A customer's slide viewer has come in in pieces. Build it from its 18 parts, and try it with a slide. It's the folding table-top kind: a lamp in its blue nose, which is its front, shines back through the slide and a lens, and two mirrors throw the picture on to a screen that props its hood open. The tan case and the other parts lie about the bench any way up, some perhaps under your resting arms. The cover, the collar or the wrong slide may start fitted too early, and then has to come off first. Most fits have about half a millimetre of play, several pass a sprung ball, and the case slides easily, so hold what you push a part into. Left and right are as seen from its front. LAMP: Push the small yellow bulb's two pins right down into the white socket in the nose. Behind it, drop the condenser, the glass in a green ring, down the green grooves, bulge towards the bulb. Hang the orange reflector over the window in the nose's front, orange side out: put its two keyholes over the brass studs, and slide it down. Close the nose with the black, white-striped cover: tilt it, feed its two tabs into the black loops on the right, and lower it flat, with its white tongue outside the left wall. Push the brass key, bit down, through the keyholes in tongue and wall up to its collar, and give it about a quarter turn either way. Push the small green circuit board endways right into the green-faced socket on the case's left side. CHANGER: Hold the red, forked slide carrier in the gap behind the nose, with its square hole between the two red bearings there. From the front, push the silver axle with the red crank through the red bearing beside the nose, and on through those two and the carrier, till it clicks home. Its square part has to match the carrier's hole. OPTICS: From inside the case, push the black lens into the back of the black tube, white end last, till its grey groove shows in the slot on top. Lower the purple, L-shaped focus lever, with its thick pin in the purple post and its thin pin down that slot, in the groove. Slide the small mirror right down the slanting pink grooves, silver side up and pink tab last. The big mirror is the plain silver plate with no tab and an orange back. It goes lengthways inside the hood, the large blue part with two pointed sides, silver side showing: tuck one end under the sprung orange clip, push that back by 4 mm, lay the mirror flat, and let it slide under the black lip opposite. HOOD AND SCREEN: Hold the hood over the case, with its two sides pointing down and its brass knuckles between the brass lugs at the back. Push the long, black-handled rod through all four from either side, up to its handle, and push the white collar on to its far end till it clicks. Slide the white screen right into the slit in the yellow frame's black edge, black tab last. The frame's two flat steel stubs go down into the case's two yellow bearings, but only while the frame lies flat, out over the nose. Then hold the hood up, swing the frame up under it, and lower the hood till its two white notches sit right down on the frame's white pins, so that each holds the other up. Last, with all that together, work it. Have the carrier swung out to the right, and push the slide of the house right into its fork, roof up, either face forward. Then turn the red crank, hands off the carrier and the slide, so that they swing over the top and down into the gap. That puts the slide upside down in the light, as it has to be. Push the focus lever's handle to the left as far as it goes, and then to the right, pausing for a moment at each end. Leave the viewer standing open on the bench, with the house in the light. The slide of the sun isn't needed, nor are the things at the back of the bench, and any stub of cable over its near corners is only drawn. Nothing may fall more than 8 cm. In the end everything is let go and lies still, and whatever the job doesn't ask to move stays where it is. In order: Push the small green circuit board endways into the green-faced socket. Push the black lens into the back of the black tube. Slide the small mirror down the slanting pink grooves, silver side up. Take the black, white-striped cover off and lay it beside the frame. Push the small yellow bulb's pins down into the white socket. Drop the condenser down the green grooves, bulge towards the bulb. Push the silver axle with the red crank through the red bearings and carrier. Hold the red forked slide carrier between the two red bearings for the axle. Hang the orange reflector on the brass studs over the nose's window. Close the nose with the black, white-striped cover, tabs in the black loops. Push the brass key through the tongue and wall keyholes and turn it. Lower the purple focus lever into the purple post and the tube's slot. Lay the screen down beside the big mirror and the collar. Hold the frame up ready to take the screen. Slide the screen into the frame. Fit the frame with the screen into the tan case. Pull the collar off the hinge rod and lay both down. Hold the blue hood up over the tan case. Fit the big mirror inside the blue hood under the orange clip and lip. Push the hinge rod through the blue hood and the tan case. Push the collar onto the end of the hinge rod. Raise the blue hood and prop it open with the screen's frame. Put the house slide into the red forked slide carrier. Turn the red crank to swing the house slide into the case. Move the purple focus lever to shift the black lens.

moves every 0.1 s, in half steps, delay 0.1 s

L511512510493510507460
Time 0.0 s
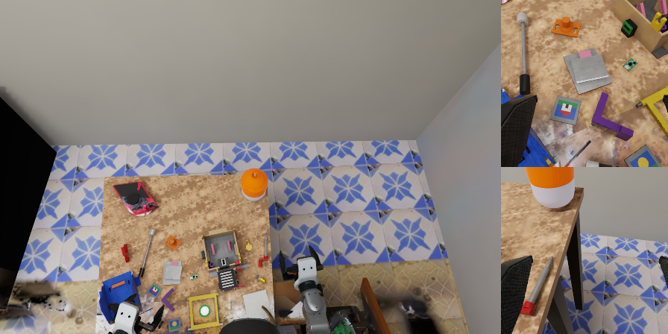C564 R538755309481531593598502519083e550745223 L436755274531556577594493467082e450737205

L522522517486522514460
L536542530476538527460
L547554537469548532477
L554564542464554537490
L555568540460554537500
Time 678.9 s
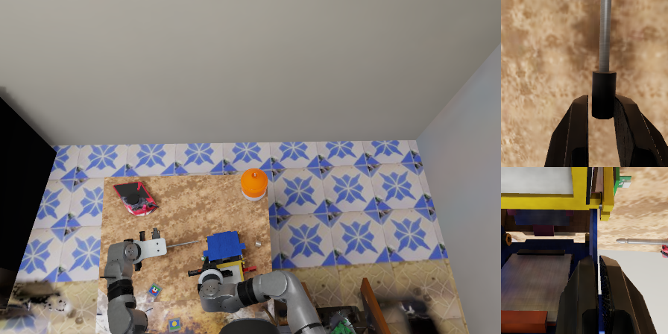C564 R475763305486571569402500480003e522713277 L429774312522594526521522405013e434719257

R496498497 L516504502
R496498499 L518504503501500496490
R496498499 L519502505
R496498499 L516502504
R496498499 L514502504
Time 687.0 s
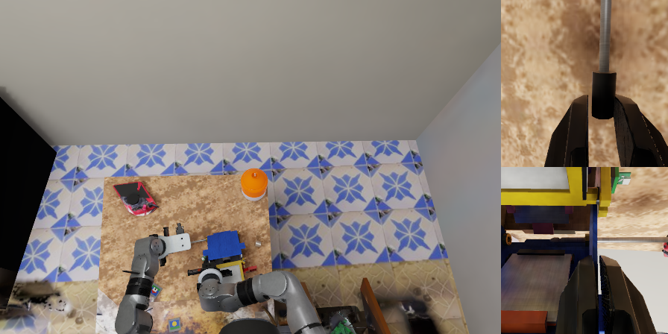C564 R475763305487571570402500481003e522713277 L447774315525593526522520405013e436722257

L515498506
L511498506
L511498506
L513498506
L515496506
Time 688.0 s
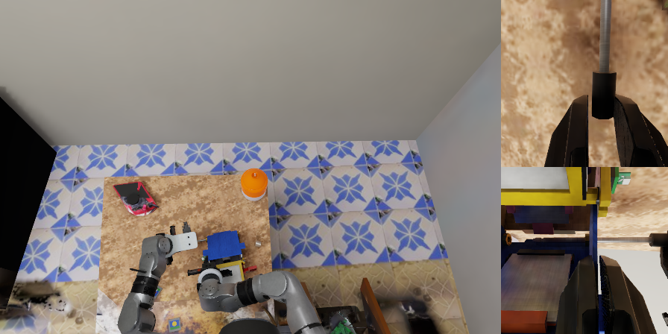C564 R475763305487571570402500481003e522713277 L452774316525593526522520405013e437723258

L513498506
L513498506
L516498504
L512498504
L508498503
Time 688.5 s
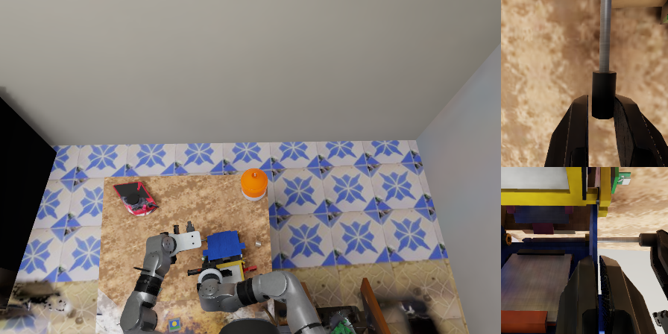C564 R475763305487571570402500481003e522713277 L454774317525593526522520405013e438724259

L504498503
L504498503
L504498503
L504498503
L504498503
L504498503
hold
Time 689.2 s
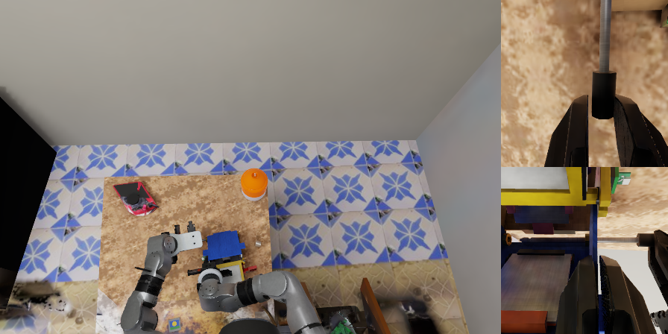C564 R475763305487571570402500481003e522713277 L455774317525593526522521405013e438724259

hold
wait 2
L504498503
L510500503500502500490
L510500503
L510500503
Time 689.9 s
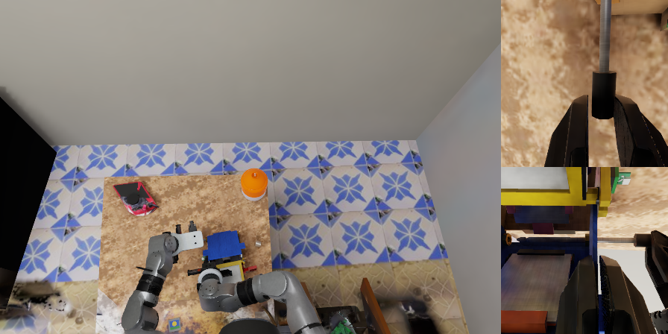C564 R475763305487571569402500481003e522713277 L456774317524593526521521404013e439724259

L510500503
L510500503
L510500503
L508498503
L508498503
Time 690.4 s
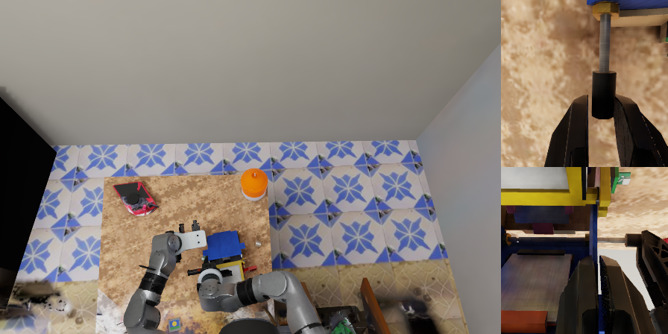C564 R475763305487571569402500481003e522713277 L458774318525593526520521404013e440724260

L508498503
L512500504
L510500503
L514500504
L516500504
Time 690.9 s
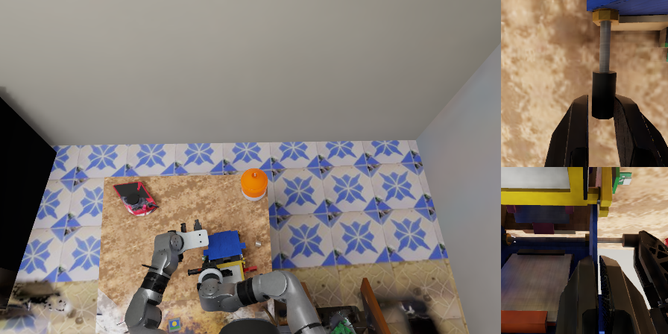C564 R475763305487571570402501481003e522712277 L459774318524594525521521404013e440724261

L516500504
L519500505
R496500497 L522500503
R496500497 L522498503
L518498505
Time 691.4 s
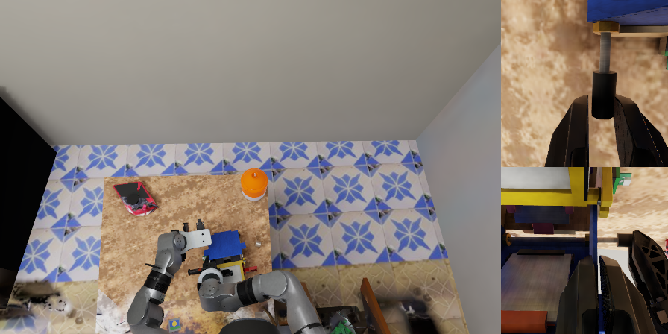C564 R475763305488571570402501482003e522713277 L461774319523594526521521404013e441725261

L521498505
L519498505
R496500499 L500500500500500500490
R496500499
hold
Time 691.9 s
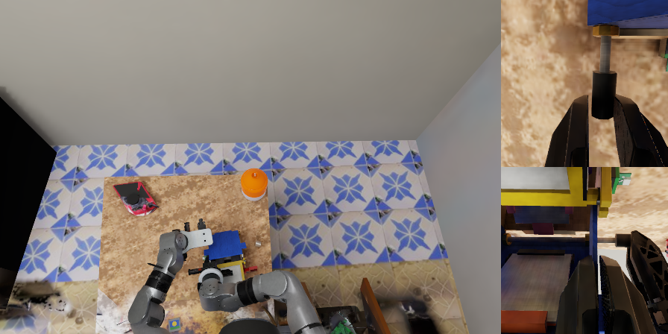C564 R475763305488571570402501482003e522713277 L461774319522594525521521404013e442725262

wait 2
L506500501
L510500501
L514500502
L516500502
L516500504
L514500504
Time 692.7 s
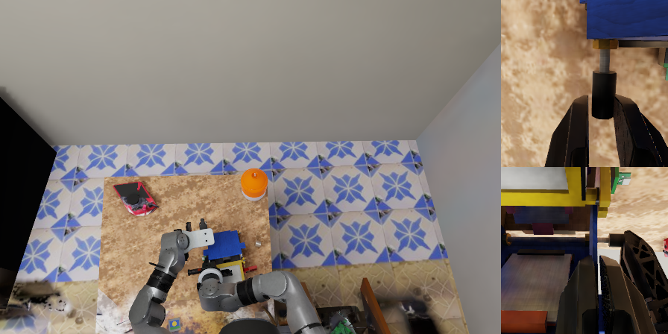C564 R475763305487571570402500481003e522713277 L463774319523594525521521404013e442725262

L516500504
L514500502
L514500502
L514500504
L516500504
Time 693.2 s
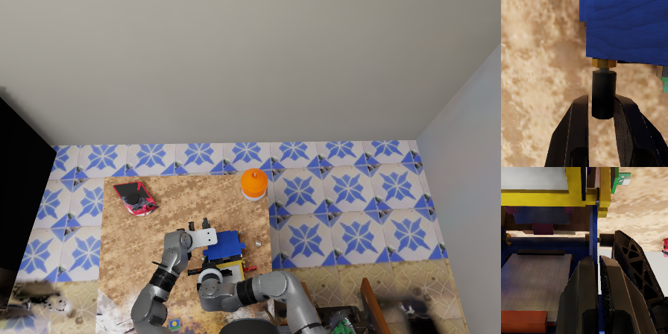C564 R475763305487571569402500481003e522713277 L465774319523594525521520404013e443725263

L516500504
L512500502
L512500502
L510500501
L510500501
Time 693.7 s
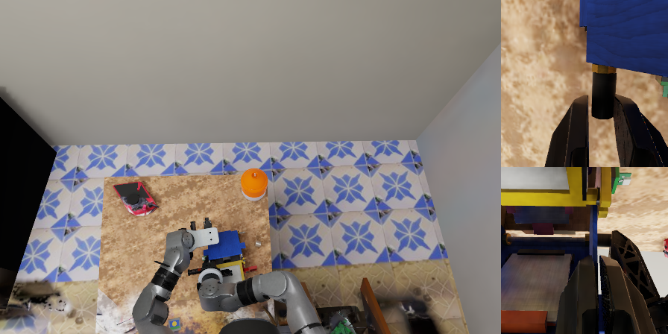C564 R475763305487571570402501481003e522713277 L466774320522594525521520404013e444725263

L510500501
L510500501
L510500501
L510500501
L510500501
L508498501
L506498501
R500504498506500501498 L506498501
R503508496510500501498 L506498501
R503510496512500502498 L506498501
R503510496514498502498 L506498501
R503512496516498500498 L506498501
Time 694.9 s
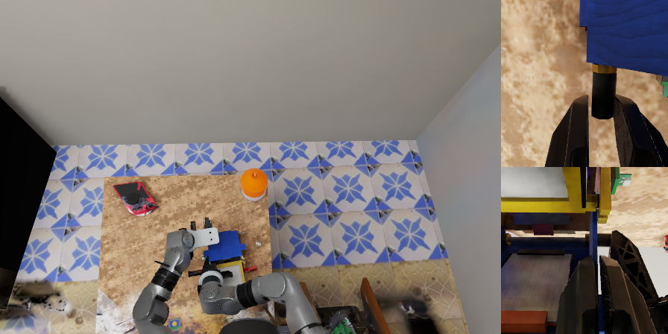C564 R475764305486567573402500482003e522714276 L466774320522594525521520404013e444725263

R502510498512500500498 L506498501
R502506498 L506498501
L506500501
L504500501
hold
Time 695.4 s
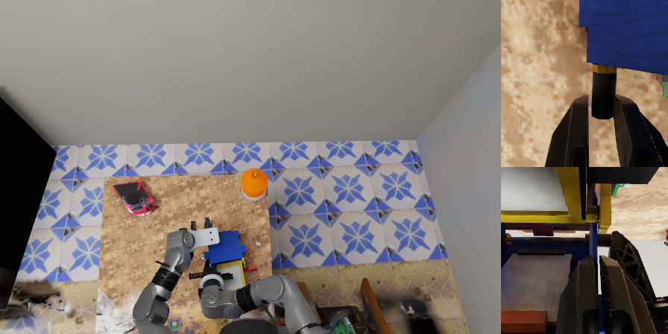C564 R475765304486562577402500482003e521716275 L466774320522594525521521404013e444725263

hold
hold
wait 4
R502502500500500500514
R502502500500500500509
R502502500500500500505
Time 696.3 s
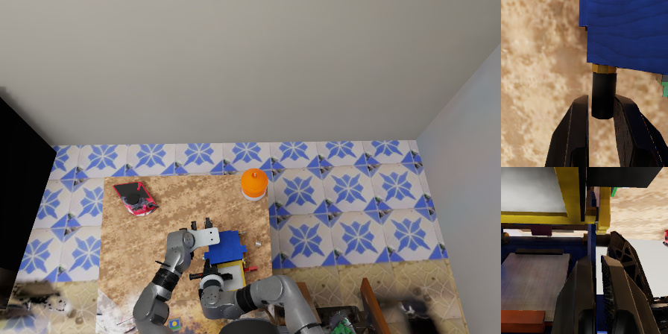C564 R475765304485562577402501481009e521716275 L467774320522594525521521404013e444725264

R506502501
R506502501
R506502501
R507494493
R509486483
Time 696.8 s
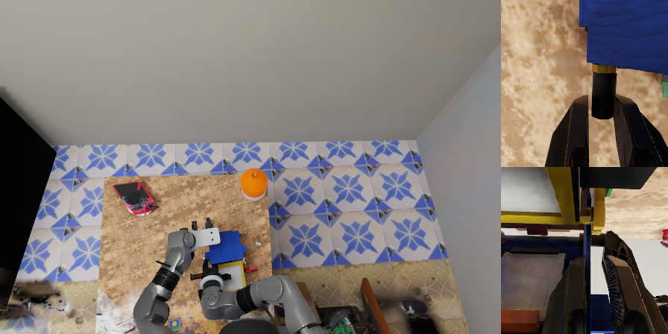C564 R475765304485561577402501480012e521716275 L467774320523594526520521404013e444725264

R510478471
R511472469
R511472467
R511474469e489474504
R509482483e490478503
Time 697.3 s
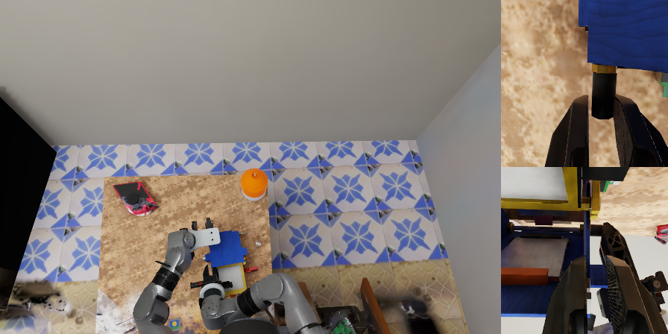C564 R476760298485561578402502479011e521714276 L467774320523594525520521404013e444725264

R507496491
R507504495496504499500
R506502499
R506502501
R506502501
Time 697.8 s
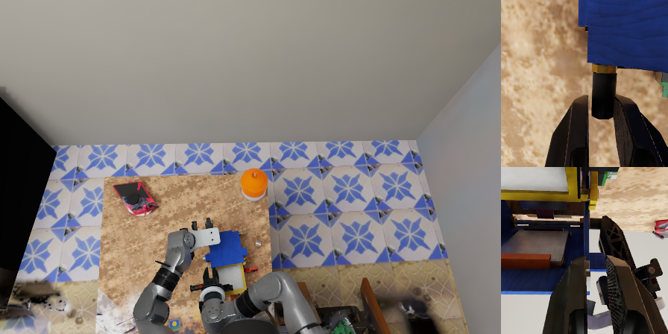C564 R476758296484561578402501480011e520712276 L467774320523594525520521404013e444725264

R506502501
R506502501
R506502501
R506502501
R506502501
R504500503
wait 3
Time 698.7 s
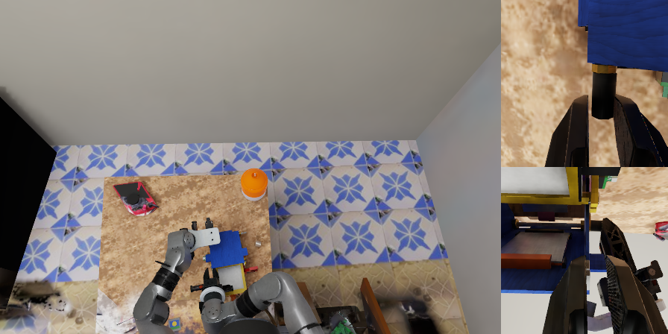C564 R476759296485562577402501480011e520712276 L467774320523594525520521404013e444725264

hold
L502500500
hold
L502500498500500500514
L502500500500500500514
L502500498500502500511
L501502496
L501502496
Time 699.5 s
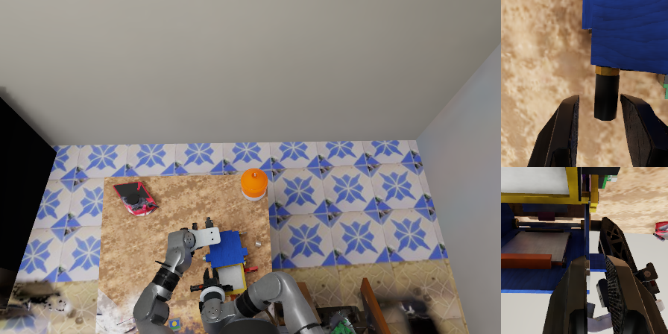C564 R476759296485562577402501480011e520712276 L467774320523594527521522405025e444725263

L499502496
L499502496
L485500492
L469498489
Re488484498 L462498486
Re484482498 L466502485
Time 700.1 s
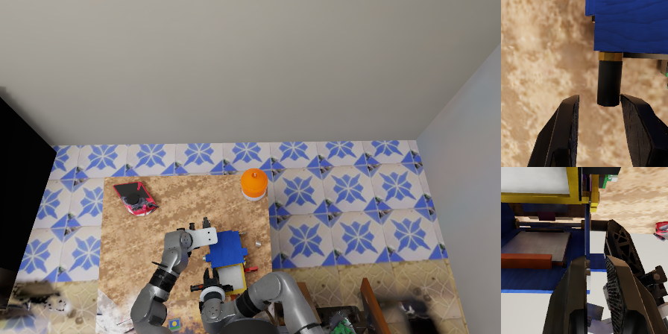C564 R476758296485562577402501480011e520711276 L464773320523593527520523405025e443725263

R502504498 L480502487496500499474
R503508494 L489504490496500499474
R503504496 L495504491496500499487
R502504498 L495506491
R500502498 L495506491
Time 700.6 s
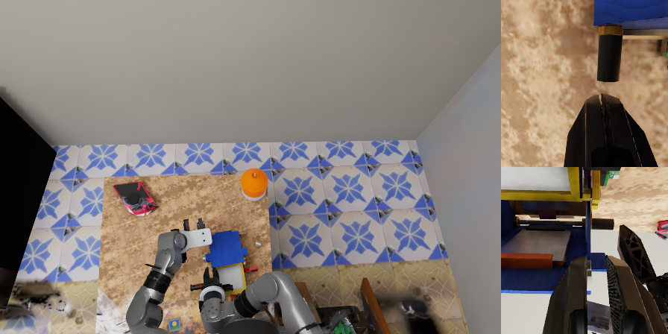C564 R476758296485562577402501481011e518709276 L461772319524593527520522405000e441724261

L495506493
L503506494
L509506495
R500510484483504506520 L507506495
R498520469468508513520 L503506494
R495522453446514522512e519500511 L501506494
R490518442435516529500e529500512 L501504494
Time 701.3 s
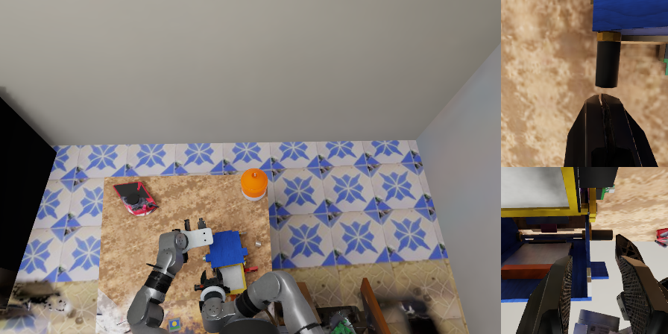C564 R477760294485569570401495484030e520710277 L462772319524593527522522405000e441724262

R486502441428518536500 L501504494
R480492443427518540500 L501504494
R475472452431516546500 L501506494
R470456457434514551500 L501506494
R470436473439516558500 L501504496
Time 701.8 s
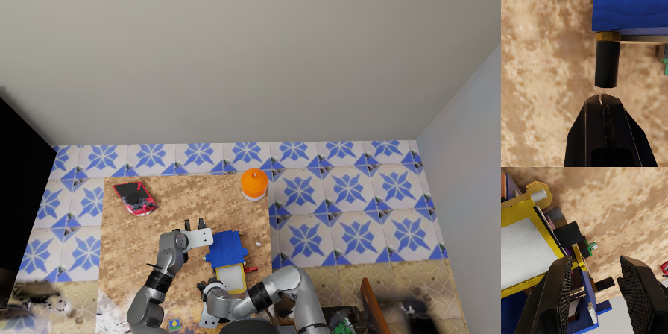C564 R475761284471590532406466510031e530712279 L462772319524593526522521405000e441725262

R468422481443514560500 L501504496
R476406500450516565500 L501504496
R482394514454518568500 L501504496
R493386537459522571500 L501504496
R500380553461524571500 L501504496
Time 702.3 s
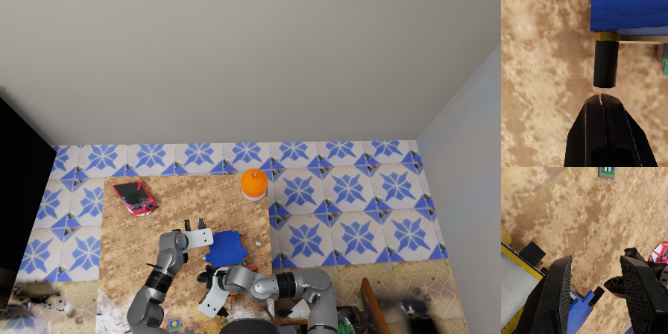C564 R472746285436577506432440543031e545718278 L462773319524594526521521405000e441724262

R519390580464534567500
R532404602463540561500
R547450618462546541500
R555490623460548526500
R564540613459548506500
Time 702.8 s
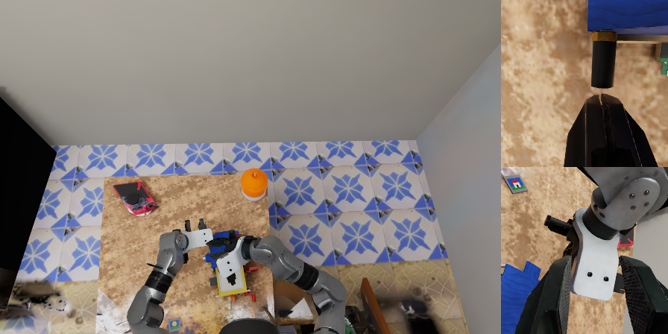C564 R478730305413548512476438575031e553722274 L463773318524594525521521404000e441725262

R571572597458544496500
R572596571458538484500
R575610553457534478500
R577616527458528472500
R581622512456526467500
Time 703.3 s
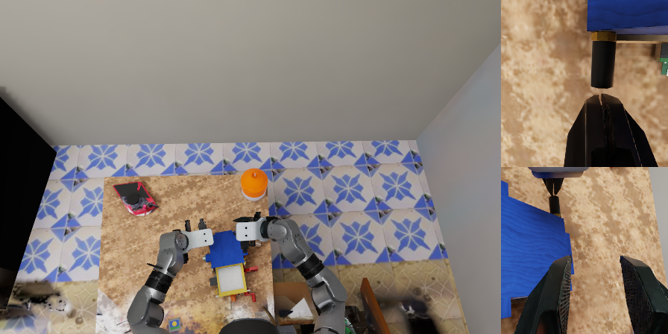C564 R494749323424561522500466594031e553723274 L463773318524594525521520404000e441725262

R579610497460522468500
R576602489462518468500
R563580481470514473500
R554566478473510476500
R537544481480506483500
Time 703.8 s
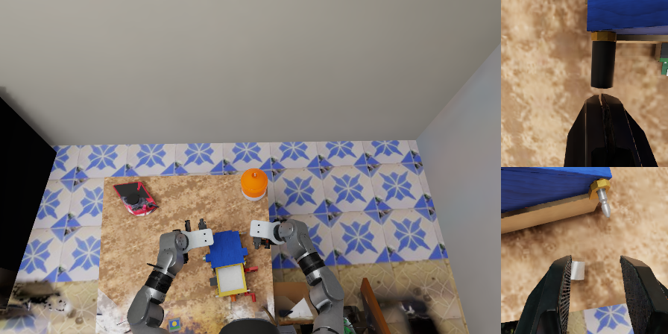C564 R511771322443581513510492599031e552723274 L463773318524594525521520404000e441725262

R531536484484504487500
R511516492493500493500
R501504496
R494496499
R494494501
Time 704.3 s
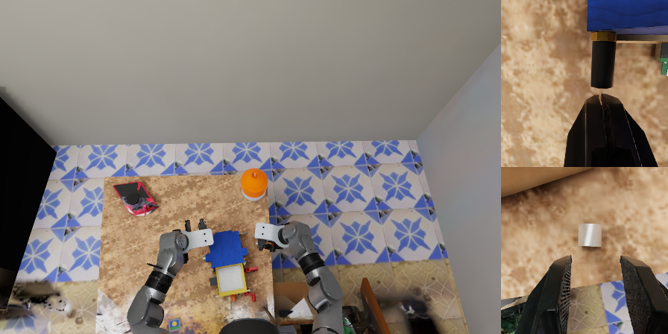C564 R516777319450586507514500599031e551723274 L463773318524594525521520404000e441725262

R494494501
R494494499
R494496499
R494496499
R494496499
R494496499
R494496499
R494496499
R494496499
R494496499
